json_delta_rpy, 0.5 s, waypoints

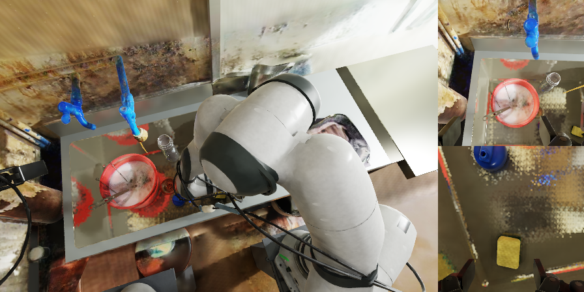R 339 -61 135, -15 5 -99, 94 -30 -16, 71. L 351 326 671, 48 -1 -88, 1 -100 2, 89. Camera 114 -23 1135, 36 -11 -93, -29 -96 0

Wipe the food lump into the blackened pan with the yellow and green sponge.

{"right": {"position": {"x": -9.6, "y": -16.1, "z": -57.4}, "rotation": {"roll": -10.8, "pitch": 7.0, "yaw": 1.0}, "grip": 0.81}}
